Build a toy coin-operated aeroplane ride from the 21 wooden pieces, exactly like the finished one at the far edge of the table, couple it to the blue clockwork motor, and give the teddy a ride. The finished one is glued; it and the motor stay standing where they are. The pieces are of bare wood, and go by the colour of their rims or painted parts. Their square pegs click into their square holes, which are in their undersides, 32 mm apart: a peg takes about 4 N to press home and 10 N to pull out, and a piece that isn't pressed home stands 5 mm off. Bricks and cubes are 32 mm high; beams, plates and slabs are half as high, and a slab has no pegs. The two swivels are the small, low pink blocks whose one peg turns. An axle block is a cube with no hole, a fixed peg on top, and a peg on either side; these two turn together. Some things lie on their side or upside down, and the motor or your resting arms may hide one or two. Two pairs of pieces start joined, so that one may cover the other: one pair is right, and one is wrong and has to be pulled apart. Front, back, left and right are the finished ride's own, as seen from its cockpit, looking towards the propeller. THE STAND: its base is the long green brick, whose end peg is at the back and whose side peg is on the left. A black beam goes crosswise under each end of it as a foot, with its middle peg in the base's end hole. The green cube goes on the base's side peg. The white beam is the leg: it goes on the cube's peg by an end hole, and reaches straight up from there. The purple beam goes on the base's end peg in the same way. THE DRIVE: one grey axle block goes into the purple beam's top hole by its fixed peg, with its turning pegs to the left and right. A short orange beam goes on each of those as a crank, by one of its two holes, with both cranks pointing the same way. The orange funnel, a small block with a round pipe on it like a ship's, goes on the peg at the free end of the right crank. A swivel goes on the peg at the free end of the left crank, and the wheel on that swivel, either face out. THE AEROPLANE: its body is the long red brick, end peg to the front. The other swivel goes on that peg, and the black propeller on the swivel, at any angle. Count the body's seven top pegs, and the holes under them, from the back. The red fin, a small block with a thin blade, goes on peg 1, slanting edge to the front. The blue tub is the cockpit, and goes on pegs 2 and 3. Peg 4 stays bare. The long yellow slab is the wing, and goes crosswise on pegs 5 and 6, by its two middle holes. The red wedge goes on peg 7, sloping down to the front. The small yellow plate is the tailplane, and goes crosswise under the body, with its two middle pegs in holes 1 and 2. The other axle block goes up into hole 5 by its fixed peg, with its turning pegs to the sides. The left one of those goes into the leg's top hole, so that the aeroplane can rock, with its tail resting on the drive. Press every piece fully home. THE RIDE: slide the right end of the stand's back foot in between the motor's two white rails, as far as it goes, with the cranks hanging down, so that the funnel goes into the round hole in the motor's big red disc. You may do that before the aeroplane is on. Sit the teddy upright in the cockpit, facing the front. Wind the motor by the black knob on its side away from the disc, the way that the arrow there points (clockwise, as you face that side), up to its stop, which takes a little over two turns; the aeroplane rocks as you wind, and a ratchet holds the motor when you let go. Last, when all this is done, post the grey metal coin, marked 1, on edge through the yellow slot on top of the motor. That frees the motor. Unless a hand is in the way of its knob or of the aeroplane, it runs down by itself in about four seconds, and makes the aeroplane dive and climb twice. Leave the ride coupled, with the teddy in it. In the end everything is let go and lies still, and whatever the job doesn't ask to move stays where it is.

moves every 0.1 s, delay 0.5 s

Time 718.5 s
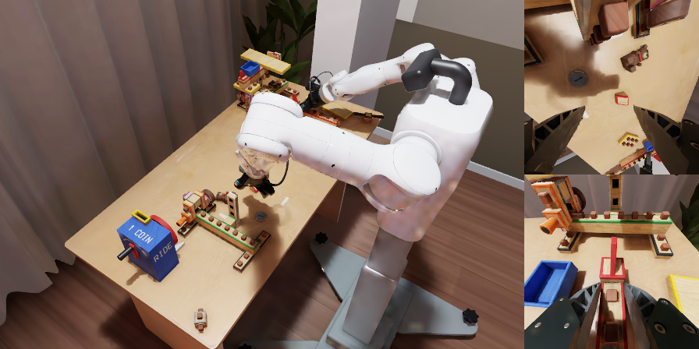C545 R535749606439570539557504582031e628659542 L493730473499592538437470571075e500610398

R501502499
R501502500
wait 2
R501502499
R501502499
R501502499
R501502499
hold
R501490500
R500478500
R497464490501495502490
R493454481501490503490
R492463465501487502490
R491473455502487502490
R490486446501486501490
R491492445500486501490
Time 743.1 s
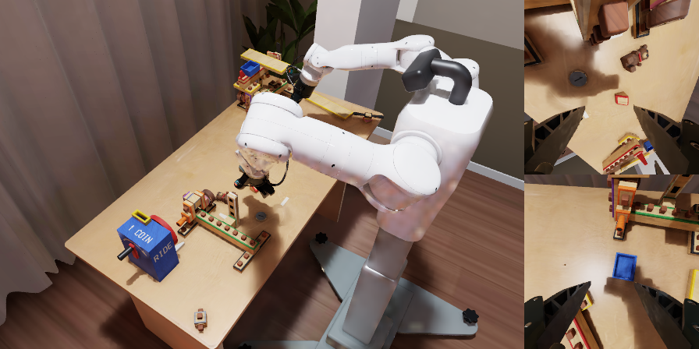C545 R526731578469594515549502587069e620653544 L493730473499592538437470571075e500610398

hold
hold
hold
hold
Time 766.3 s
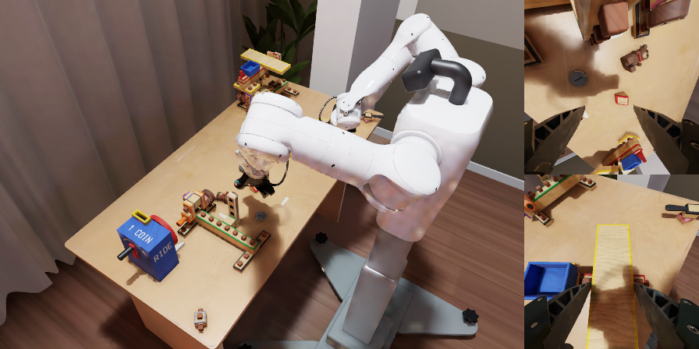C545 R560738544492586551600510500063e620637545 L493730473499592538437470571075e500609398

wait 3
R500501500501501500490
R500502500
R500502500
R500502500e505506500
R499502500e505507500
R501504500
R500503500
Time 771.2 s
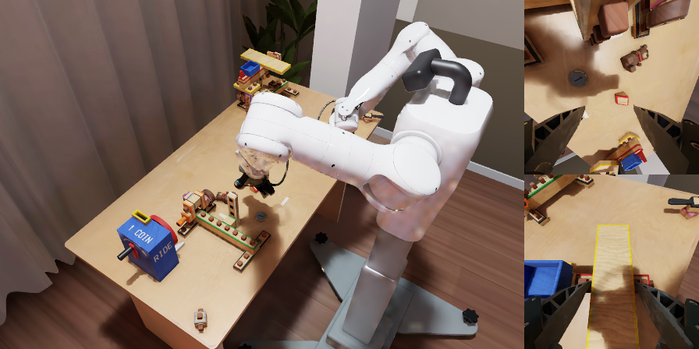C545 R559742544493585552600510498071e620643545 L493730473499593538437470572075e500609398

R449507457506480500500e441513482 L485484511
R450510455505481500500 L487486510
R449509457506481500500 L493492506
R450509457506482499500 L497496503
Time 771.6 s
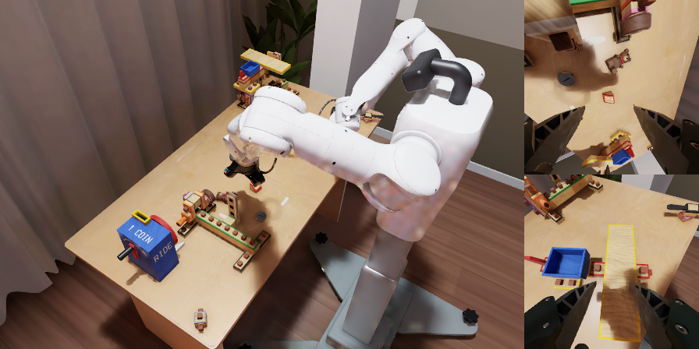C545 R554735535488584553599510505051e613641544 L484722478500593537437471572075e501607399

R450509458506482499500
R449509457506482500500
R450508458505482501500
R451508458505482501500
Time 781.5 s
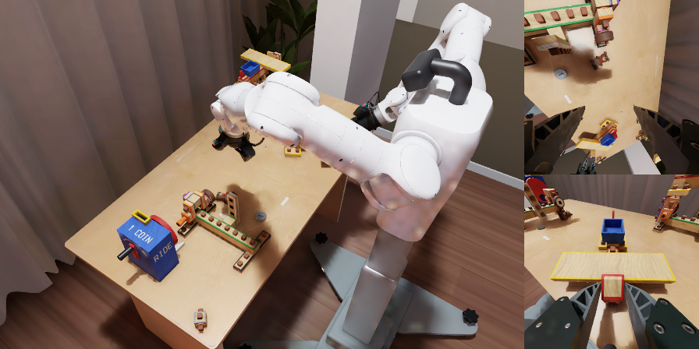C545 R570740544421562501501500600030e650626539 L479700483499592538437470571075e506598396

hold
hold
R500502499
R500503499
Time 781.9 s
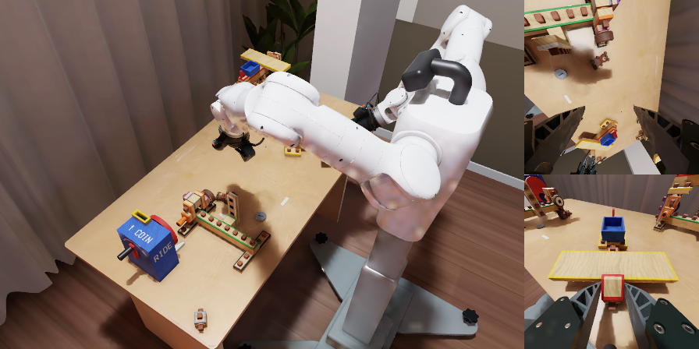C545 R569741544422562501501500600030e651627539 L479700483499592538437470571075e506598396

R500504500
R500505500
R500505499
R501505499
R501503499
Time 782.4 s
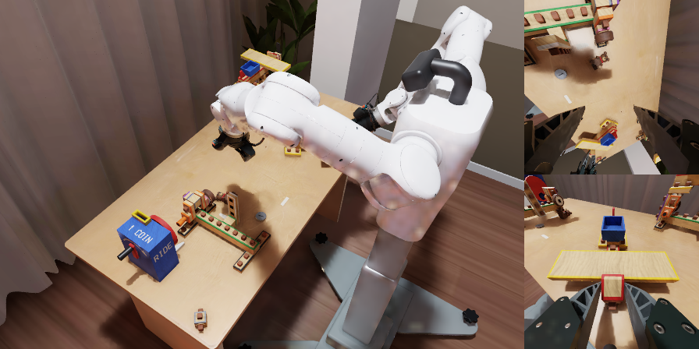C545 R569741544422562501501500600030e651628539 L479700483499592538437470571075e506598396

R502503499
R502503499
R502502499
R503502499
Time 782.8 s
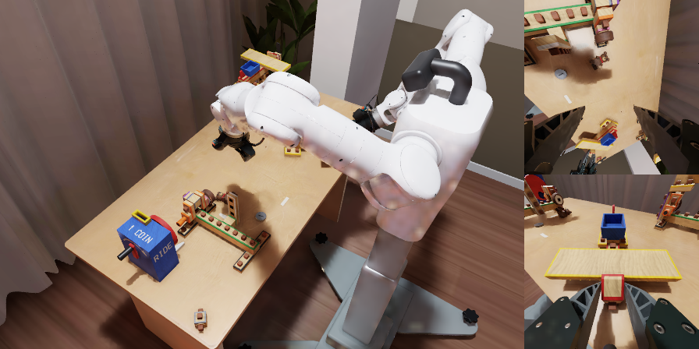C545 R569743544421562501501500600030e653631538 L479700483499592538437470571075e506598396

R502502499
R502502499
R502502499
R502502499
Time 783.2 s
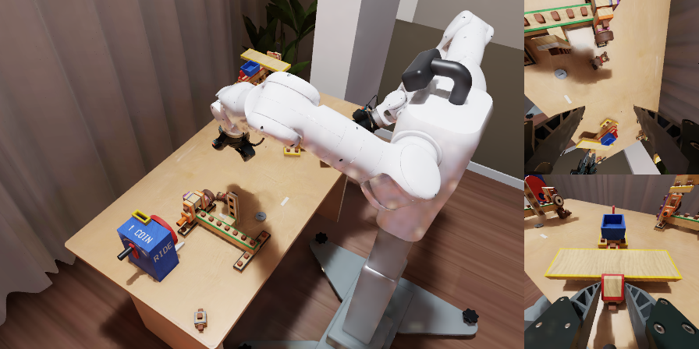C545 R568743544421561501501500600030e653631538 L479700483499592538437470571075e506598396

R502502499
R502502500
R502502500
R502502499
R502502499
R502502500
R502502500
R502501499
R501500500
R500500500
R500500500500500500520
R500500500500500501520
R499499500500500501517
R497497501
R497497501
R497497501
R498498501
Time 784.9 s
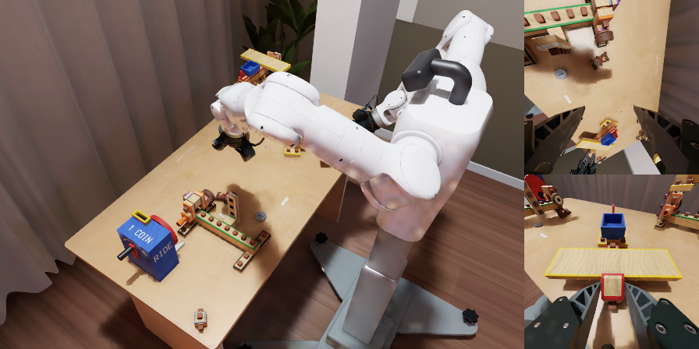C545 R569743544422562501501500600039e653631538 L479700483499592538437470571075e506598396

R506481500
R514464500
R502459504
R484459508
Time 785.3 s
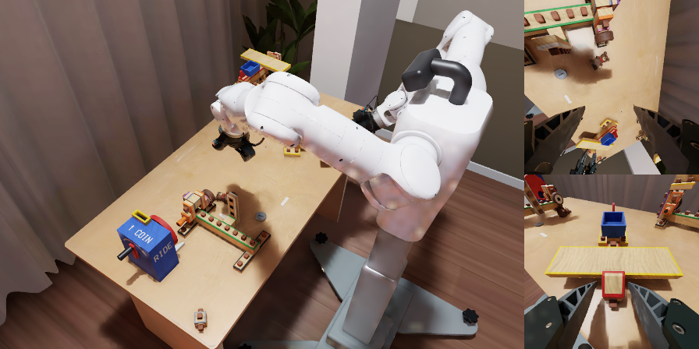C545 R569743544421562501501500600049e653630538 L479700483499592538437470571075e506598396

R473456508
R474457508
R474457508
R473456508e502472484
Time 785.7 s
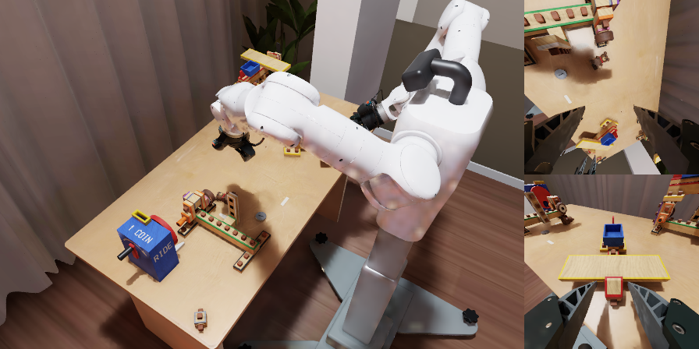C545 R571734544421561501502501600049e646620539 L479700483499592538437470571075e506598396

R472455508501498501500e506476483
R471454509
R482471506
R493488502
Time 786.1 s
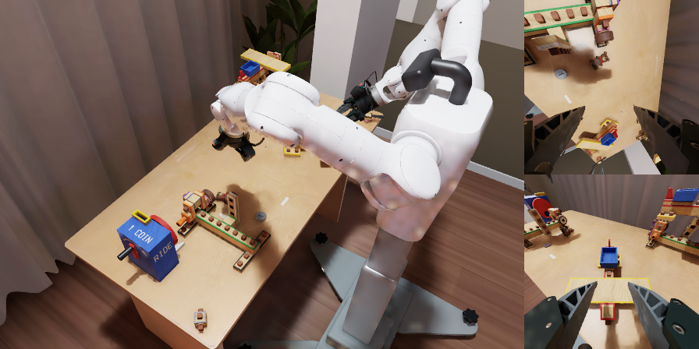C545 R562718547421562501502501600049e640605535 L479700483499592538437470571075e506598396

hold
hold
hold
R500501498500499499500e502501500
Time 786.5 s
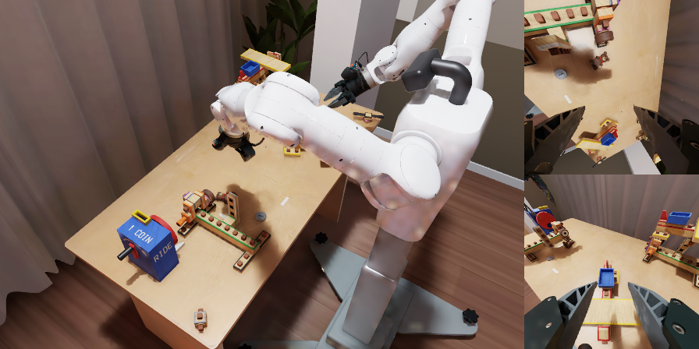C545 R553702550421561500500501600049e640596530 L479700483499592538437470571075e506598396

R499501494499496500500e509506502
R496499489499492501500e518515504
R494499487499489501500e526524506
R492497486499487501500e531533507
R491498487499486501500e533542508
R488498489500486502500e530551508
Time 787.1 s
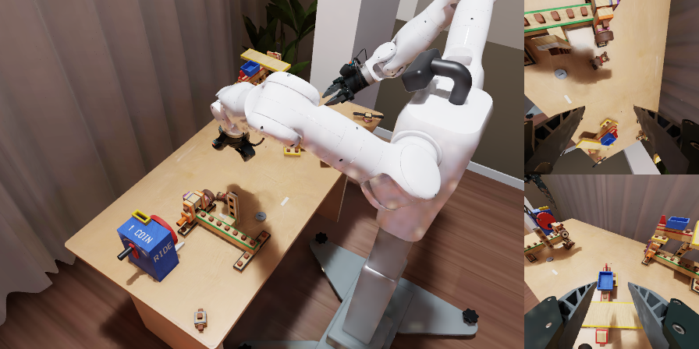C545 R552701550421562498498501600049e642596529 L479700483499592538437470571075e506598396

R486499492502486501500e525558508
R483500496503488500500e517563507
R478498501503491500500e507566507
R474497503503493500500e497567506
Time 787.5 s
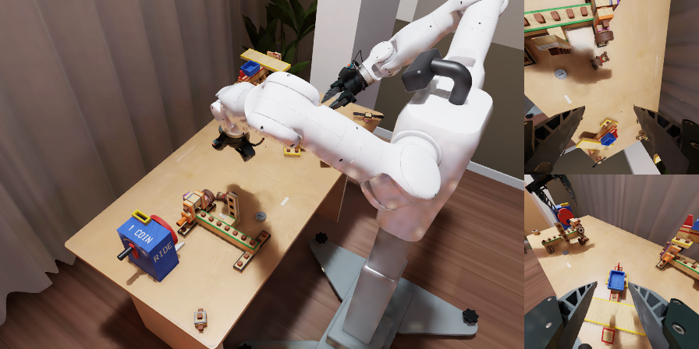C545 R551703543424563484481502598049e651606531 L479700483499592538437470571075e506598396

R470495504502496500500e487563505
R467493504501498500500e479558504
R467490503500499500500e474551503
R468488502e472541502
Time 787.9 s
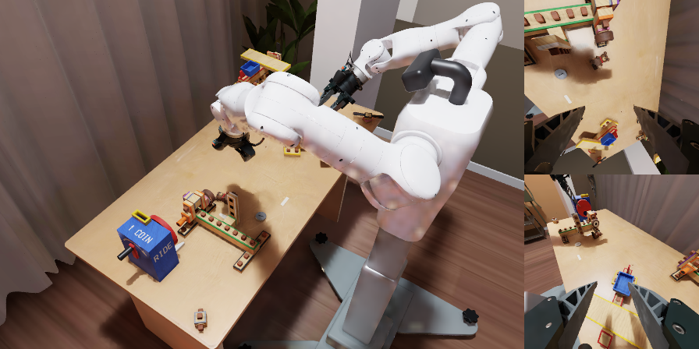C545 R548705540431567471462501592049e659627534 L479700483499592538437470571075e506598396

R471487500499501501500e474532501
R478490499e478523500
R485492499499501501500e486513500
R493496500e494505500
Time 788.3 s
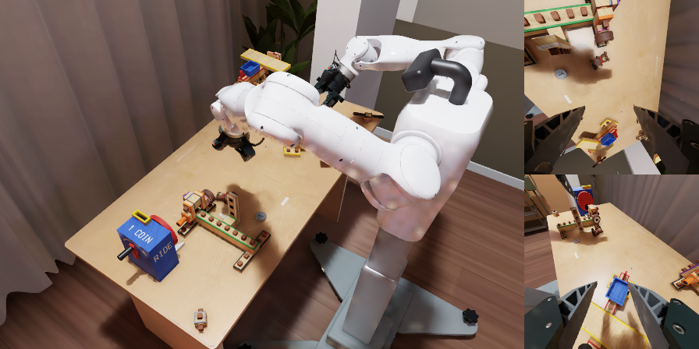C545 R539705541436571469456499590049e655650536 L479700483499592538437470571075e506598396

R497499501
hold
hold
hold
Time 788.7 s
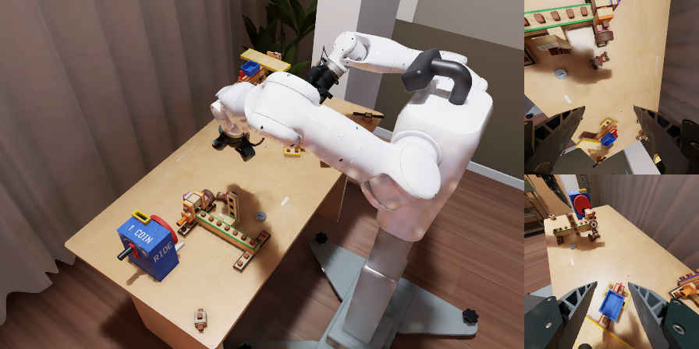C545 R530702541437571469456500590049e646662537 L479700483499592538437470571075e506598396

hold
hold
hold
hold
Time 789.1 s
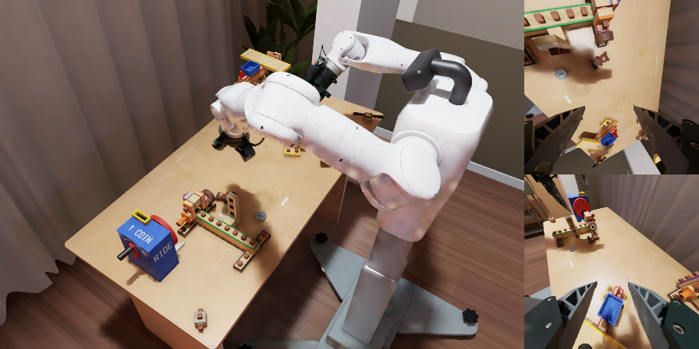C545 R528701541436570469457500590049e645663537 L479700483499592538437470571075e506598396

L496506484497496500474
L493512468493491500474
L489518451489487500484
L487521442487485500500
L486523437486484500500
L487523437486484500500
L487522437486484500500
L486522437487484500500
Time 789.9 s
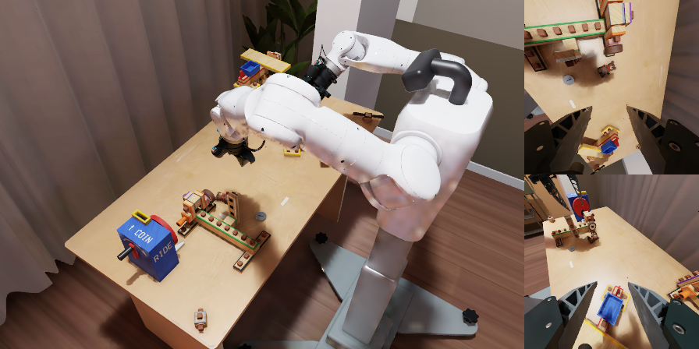C545 R528701542436570469457500590049e645663537 L477704474496595531431475568051e506598394

L486523437487484500500
L487524437486483500500
L486524437486483500500
L486524436486484500500
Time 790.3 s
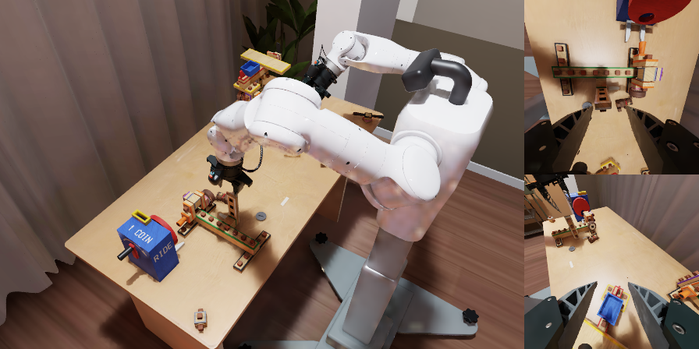C545 R528701542436570469457500590049e645663537 L471713449490599510417486554050e506598390

L486524435486483500500
L487524436486483499500
L487524437486484499500
L487523437486484500500
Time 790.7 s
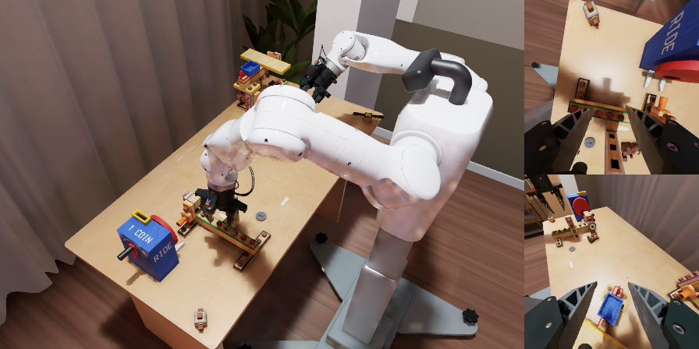C545 R528701542436570469457500590049e645663537 L465722424490599489406495535050e504601388

L489520447488486500500
L491516456490489500500
L493512468492492500500
L495509474494493500500
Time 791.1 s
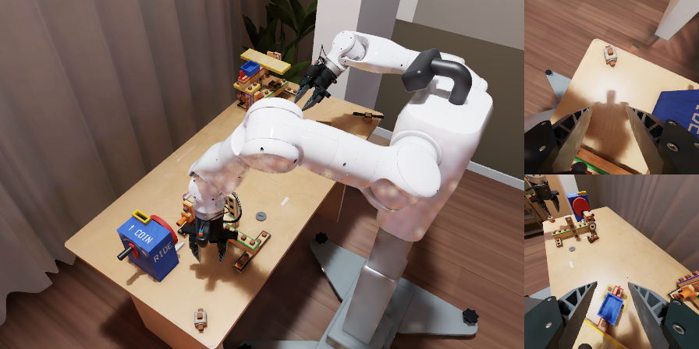C545 R528701542436570469457500590049e645663537 L459732399496595468401500512050e500608388

L497505486497497500500
L498502495
hold
hold
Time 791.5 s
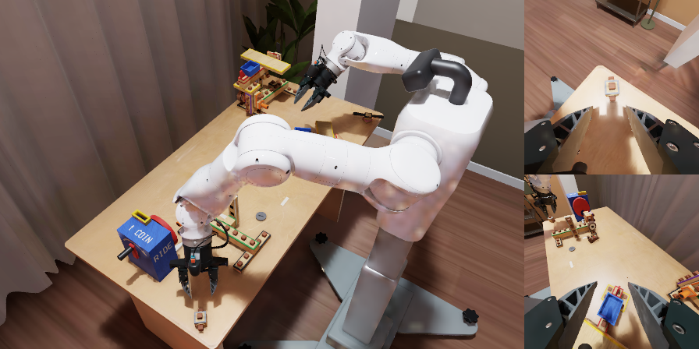C545 R528701542436570469457500590049e645663537 L455739379503589454400500495050e497617390

hold
hold
L500510494
L501520488
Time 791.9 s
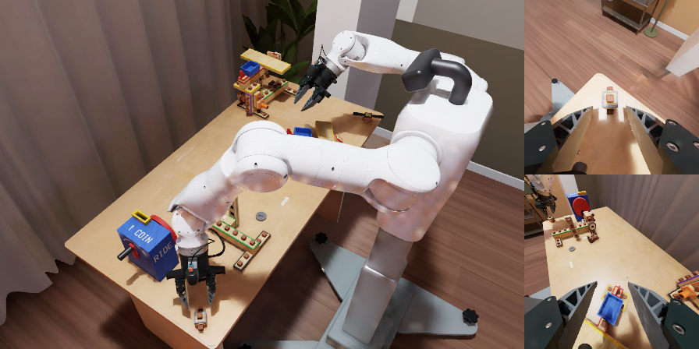C545 R528701542436570469457500590049e644663537 L454741374505587450400500490050e496621390

L503522487
L503519490
L501514494
L501511495
L500506498
L501503499
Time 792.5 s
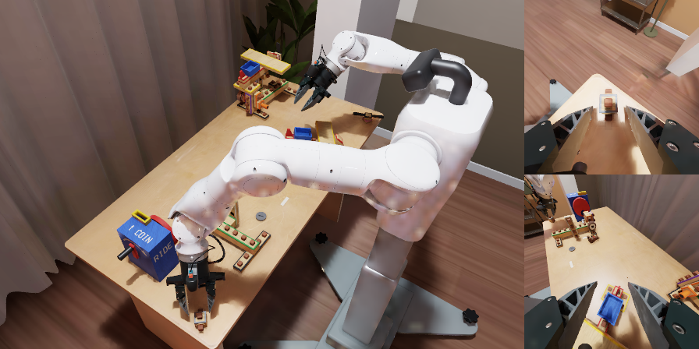C545 R528701542436570469457500590049e644663537 L454745371504587450400500491050e495624390

L500501501501499500460
L500501501501499500460
L500500501500500500464
L500500501500500500470
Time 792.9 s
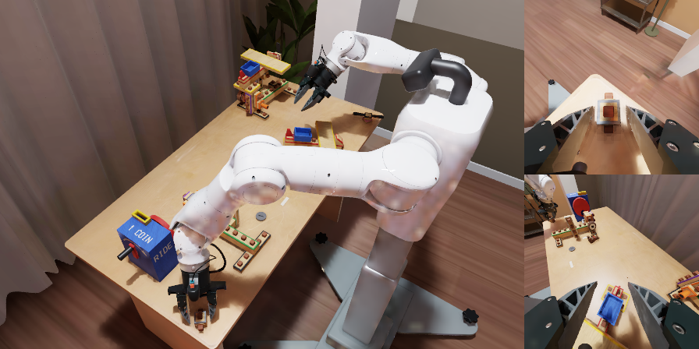C545 R528701542436570469457500590049e644663537 L454750369505586450400500491050e494628389

L500500501500500500470
L500500500500500500470
hold
hold
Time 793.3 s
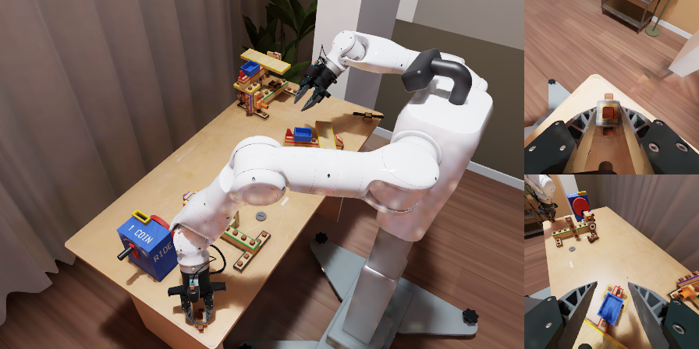C545 R528701542436570469457500590049e644663537 L455751368505587450400500490031e494629389

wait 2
L501489501
L501477501
L509469510
L518468520
L528479531501494500490
L532490535501489500490
L537498540501482500490e502494518
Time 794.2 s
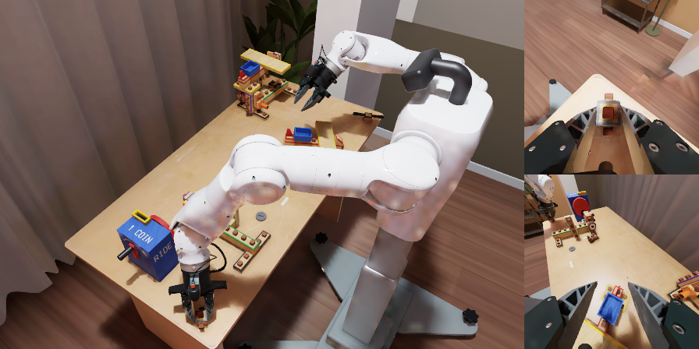C545 R528701542436570469457500590049e644663537 L455748369505587451400500490031e495626389

L539499542500476500490e501497521
L538498539498474500490
L540500540500473499490
L541500541501473499490e505492533
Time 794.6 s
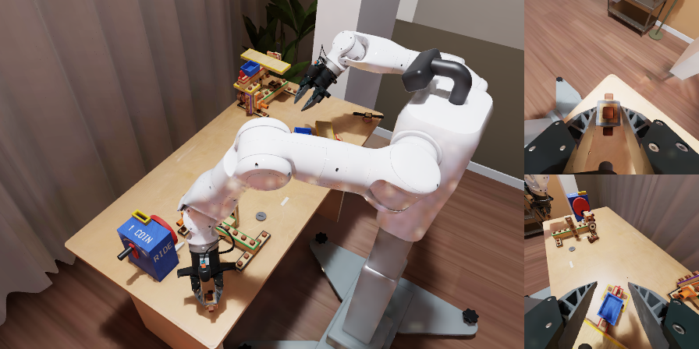C545 R528701542436570469457500590049e644663537 L464739377508587451401500483031e497617388

L539499539499473500490e510488545
L536499536498474501490
L536499536498474501490
L534498539498473500490
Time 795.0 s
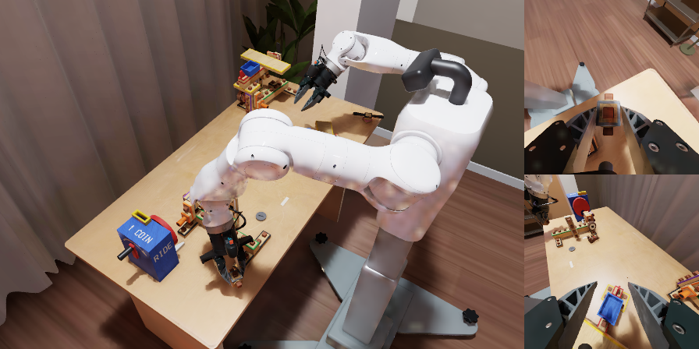C545 R528701542436570469457500590049e644663537 L480738394525587457414500449031e498615395

L531498541498473500490
L525499545499474501490
L522500546498474501490
L517500549498473500490e511499517
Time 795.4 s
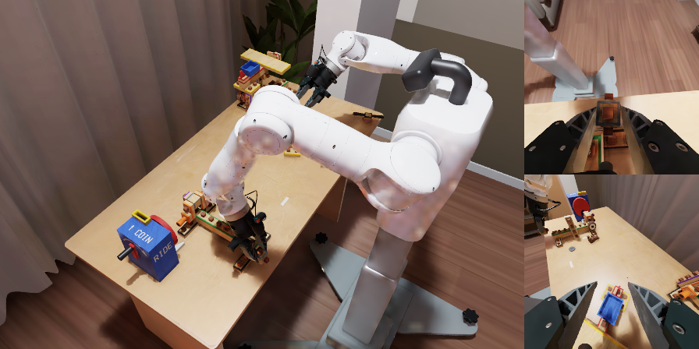C545 R528701542436570469457500590049e644663537 L497739413541587473443502418031e501612409

L514500550499473500490e505499507
L514499555501472500490
L514499555500473500490
L514500554500474500490e503499503
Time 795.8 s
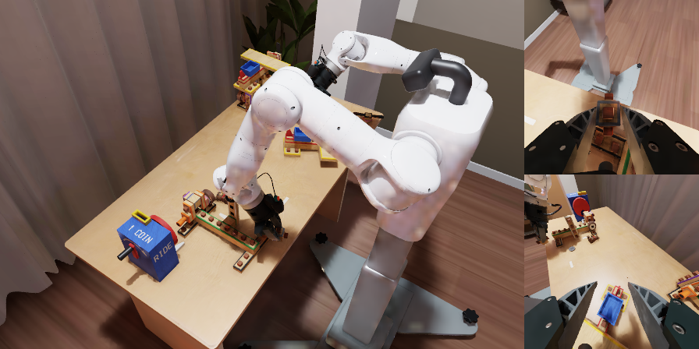C545 R528701542436570469457500590049e644663537 L510738433549587492481501402031e508610423

L514500554500474500490e500499499
L516498555501473499490
L516498554500473499490
Re501495501 L514499545500478500490
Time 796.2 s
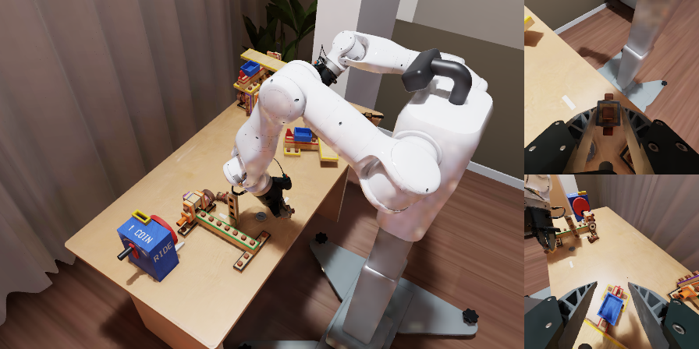C545 R528701542436570469457500590049e644663537 L516739454549587512523500403031e512610429

Re501495502 L512500538500482500490
R501499502 L512503537500489500490e499511506
L513505541500495500490e499517509
L511515536
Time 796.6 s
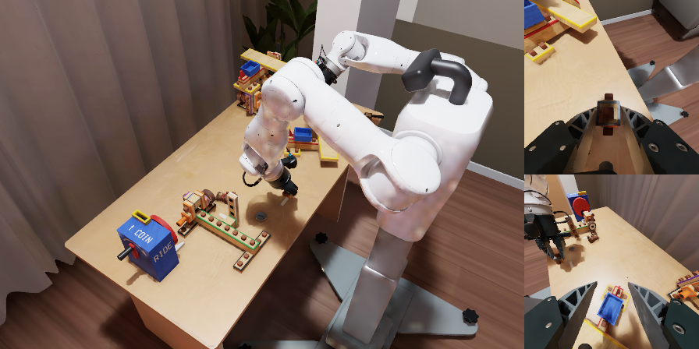C545 R528701542436570469457500590049e645663537 L521739477540587530560500420031e513610431

L509525526
L505528511
L502524505
L499515500
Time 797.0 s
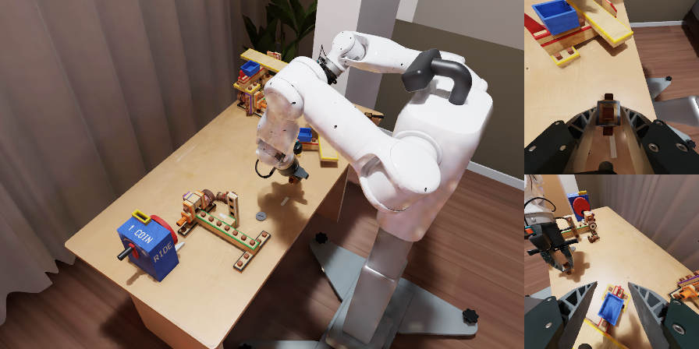C545 R529701541436571469457500590049e645662537 L526739493532587537577500436031e514612434

L498508499
L497503500
L498502500
L498502499500500500520
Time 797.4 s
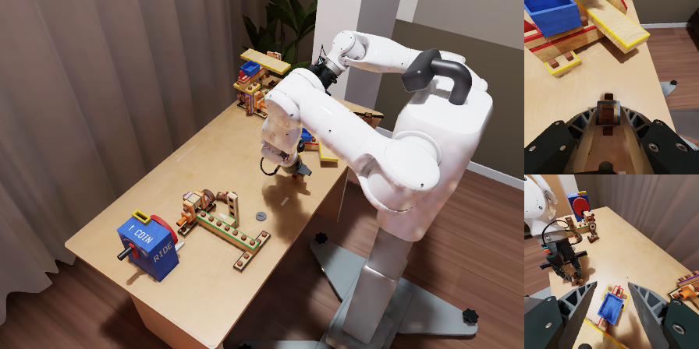C545 R529701542436570469457500590049e645662537 L529748502532587538577500437031e515622439

L497501499500500500520e497502497
L497501499500500501517
hold
hold
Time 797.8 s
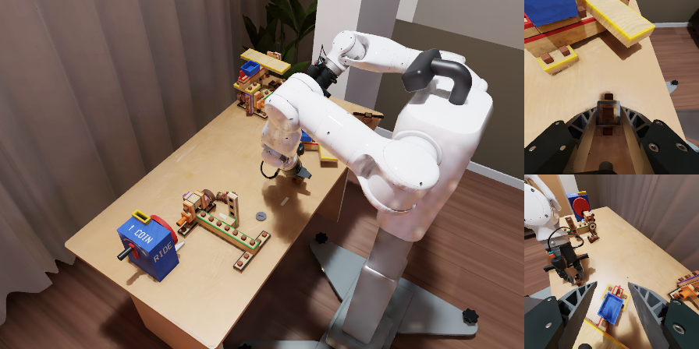C545 R529701542436570469457500590049e645662537 L529750503532587538577499437031e515625440

hold
hold
R500483500 L497491496
R501466500 L494482492
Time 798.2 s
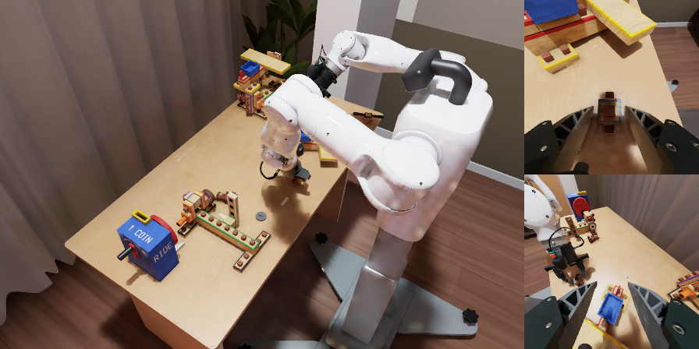C545 R529701542436570469457500590049e645662537 L529751502532587538578500437049e514625439

R507466501504494498500 L486474482
R513477502508488494500 L482471473
R516488503511482490500 L475474458e485471464
R516491504512478489500 L472477450e483474457
R515493503513477489500 L471480447
R515495503513477489500e481472510 L473482448
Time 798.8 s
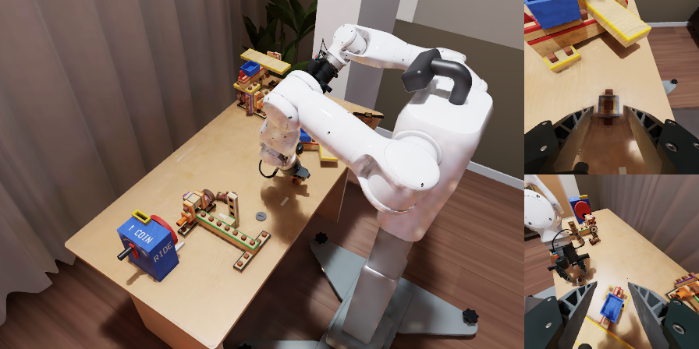C545 R530694541437571469456500590049e644660538 L527747500532587538577500437049e513621437

R514500502513476491500e488460509 L477486456
R516504506514476492500 L481489464
R514508506513475494500 L486492473e495493474
R511512504511473495500 L488493478e495495477
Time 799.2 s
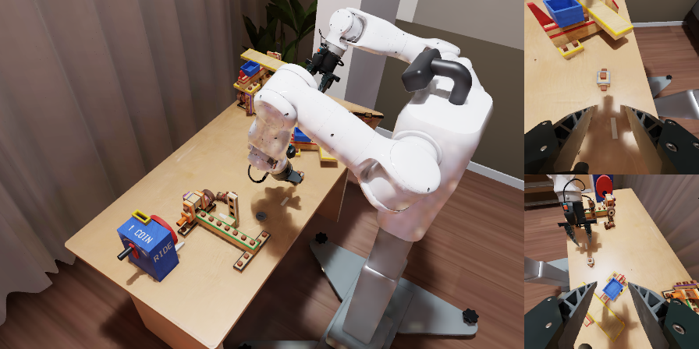C545 R538691542459585466433496574049e638653542 L518737483532587538577500436049e508610424

R507515502509472498500 L494496489
R505516502509472500500 L497499497
R505518500507472501500
R504519498505472502500
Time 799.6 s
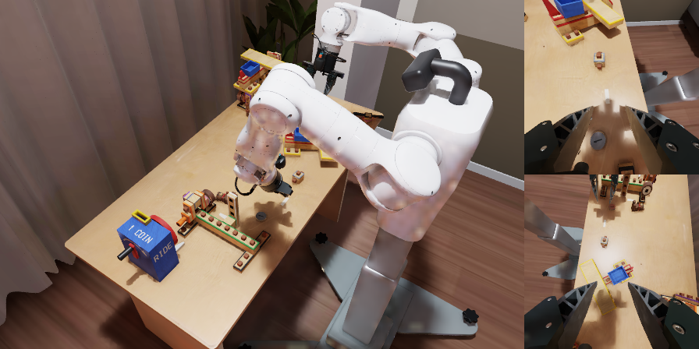C545 R544693543481594472411495544049e632642545 L510732467532587538577500436049e506604413

R502520498505472502500e497494500
R501520498505472502500e497492500
R501518500506471503500
R500518500506471504500
